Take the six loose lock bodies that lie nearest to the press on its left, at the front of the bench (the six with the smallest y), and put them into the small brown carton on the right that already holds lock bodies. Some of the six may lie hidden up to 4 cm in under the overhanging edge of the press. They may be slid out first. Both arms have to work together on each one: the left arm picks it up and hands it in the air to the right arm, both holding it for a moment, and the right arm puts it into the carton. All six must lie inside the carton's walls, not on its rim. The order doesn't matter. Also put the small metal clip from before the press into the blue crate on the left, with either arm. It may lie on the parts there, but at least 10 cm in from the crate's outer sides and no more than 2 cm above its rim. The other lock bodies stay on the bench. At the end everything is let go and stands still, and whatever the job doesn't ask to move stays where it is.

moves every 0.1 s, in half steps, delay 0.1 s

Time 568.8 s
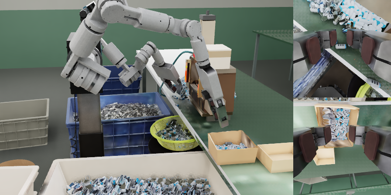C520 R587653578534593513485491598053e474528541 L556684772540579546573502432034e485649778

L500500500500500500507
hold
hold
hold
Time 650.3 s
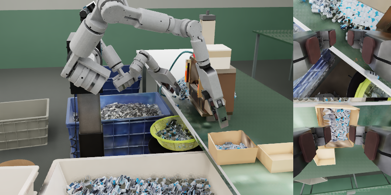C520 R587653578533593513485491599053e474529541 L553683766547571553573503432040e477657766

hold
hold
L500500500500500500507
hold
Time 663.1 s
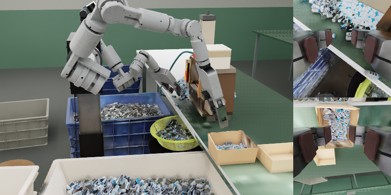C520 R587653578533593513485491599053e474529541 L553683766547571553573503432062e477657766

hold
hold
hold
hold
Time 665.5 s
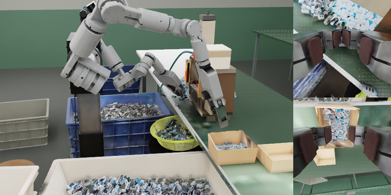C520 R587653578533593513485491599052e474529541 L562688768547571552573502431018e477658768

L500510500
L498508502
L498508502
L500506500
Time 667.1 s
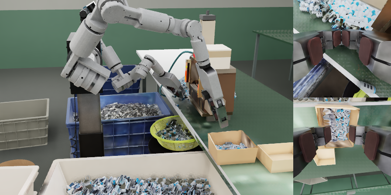C520 R587653578533593513485491599053e474529541 L561689766548570553573502432018e475659766

hold
L497490504
L495478505
L492474499500500500521
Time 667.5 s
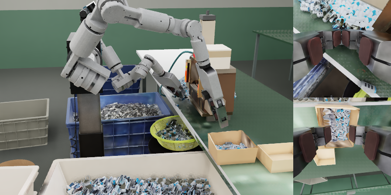C520 R587653578533593513485491599051e474529541 L561689766548570553573502432018e475659766

L489474494500500500521
L489474494500500500505
L493478495
L496490497
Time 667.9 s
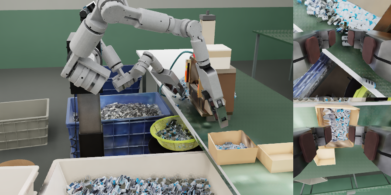C520 R587653578533593513485491599051e474529541 L558684766547570554574503433039e476657765

hold
L500500500500500500505
L500500500500500500505
hold
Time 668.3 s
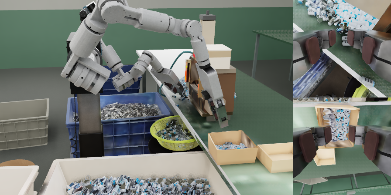C520 R587653578533593513485491599052e474529541 L558683766547570554574502433040e477657764

hold
hold
L500500500500500500507
hold
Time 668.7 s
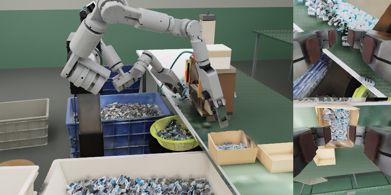C520 R587653578533593513485491599052e474529541 L558683766547570554574502433040e477657764

hold
L500500500500500500506
hold
hold
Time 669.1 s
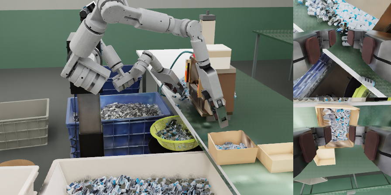C520 R587653578533593513485491599051e474529541 L558683766547570554574502433038e477657764

hold
L500500500500500500507
hold
hold
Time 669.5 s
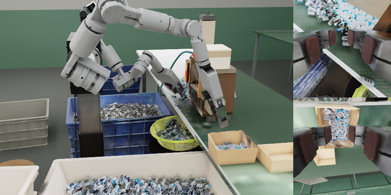C520 R587653578533593513485491599052e474529541 L558683766547570554574502433037e477657764

hold
L500500500500500500508
hold
hold
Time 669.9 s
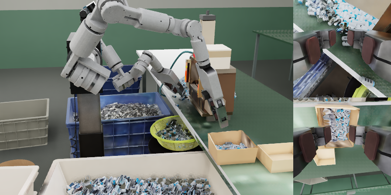C520 R587653578533593513485491599053e474529541 L558683766547570554574502433036e477657764

L500500500500500500505
hold
hold
hold
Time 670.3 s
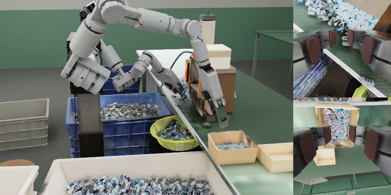C520 R587653578533593513485491599051e474529541 L558683766547570554574502433034e477657764

L500500500500500500507
hold
hold
hold
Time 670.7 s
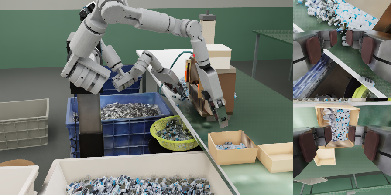C520 R587653578533593513485491599051e474529541 L558683766547570554574502433033e477657764

L500500500500500500509
hold
hold
L500500500500500500505
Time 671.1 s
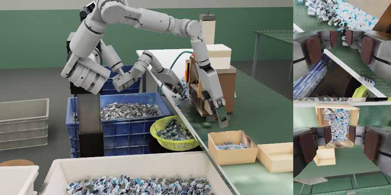C520 R587653578533593513485491599052e474529541 L558683766547570554574502433034e477657764

hold
hold
hold
L500500500500500500507
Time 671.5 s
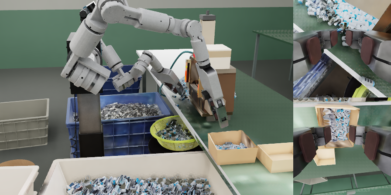C520 R587653578533593513485491599052e474529541 L558683766547570554574502433035e477657764

hold
hold
hold
L500500500500500500509
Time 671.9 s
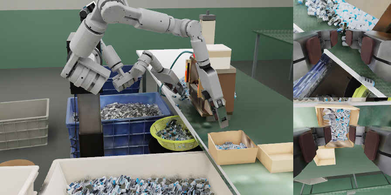C520 R587653578533593513485491599051e474529541 L558683766547570554574502433035e477657764

hold
hold
hold
L500500500500500500506
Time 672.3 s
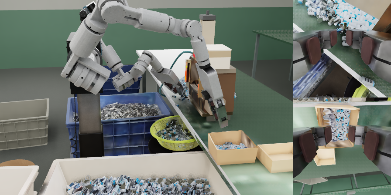C520 R587653578533593513485491599051e474529541 L558683766547570554574502433036e477657764

hold
hold
hold
L500500500500500500506
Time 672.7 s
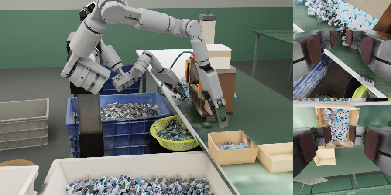C520 R587653578533593513485491599052e474529541 L558683766547570554574502433035e477657764

hold
hold
hold
L500500500500500500505
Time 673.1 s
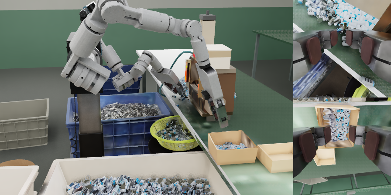C520 R587653578533593513485491599052e474529541 L558683766547570554574502432033e477657764

L500500500500500500506
hold
hold
L500500500500500500506
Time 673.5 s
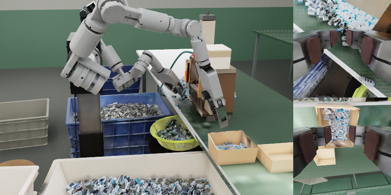C520 R587653578533593513485491599051e474529541 L558683766547570554574502432035e477657764

hold
hold
hold
L500500500500500500507
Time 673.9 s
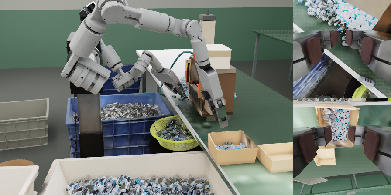C520 R587653578533593513485491599051e474529541 L558683766547570554574502432035e477657764

hold
hold
hold
L500500500500500500508
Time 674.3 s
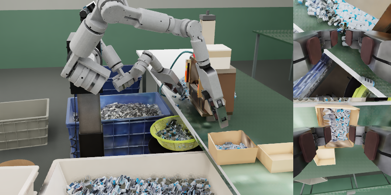C520 R587653578533593513485491599053e474529541 L558683766547570554574502432035e477657764

hold
hold
hold
L500500500500500500507
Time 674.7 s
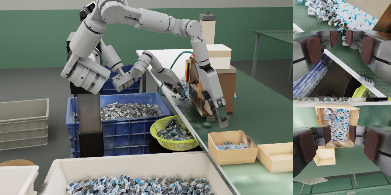C520 R587653578533593513485491599052e474529541 L558683766547570554574502432036e477657764

hold
hold
hold
L500500500500500500509
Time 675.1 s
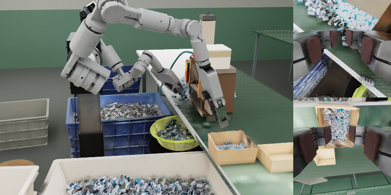C520 R587653578533593513485491599051e474529541 L558683766547570554574502432035e477657764

hold
hold
hold
L500500500500500500507
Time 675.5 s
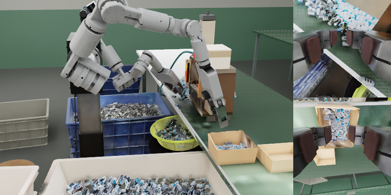C520 R587653578533593513485491599052e474529541 L558683766547570554574502432037e477657764

hold
hold
L500500500500500500506
hold
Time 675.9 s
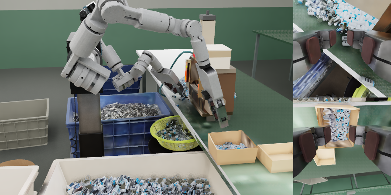C520 R587653578533593513485491599052e474529541 L558683766547570554574502432039e477657764

hold
hold
L500500500500500500508
hold
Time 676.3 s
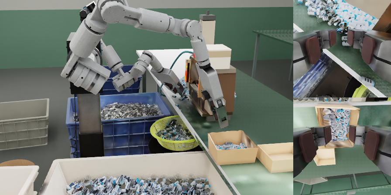C520 R587653578533593513485491599051e474529541 L558683766547570554574502432040e477657764

hold
hold
L500500500500500500507
hold
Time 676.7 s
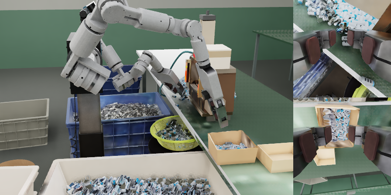C520 R587653578533593513485491599051e474529541 L558683766547570554574502432040e477657764

hold
hold
L500500500500500500507
hold
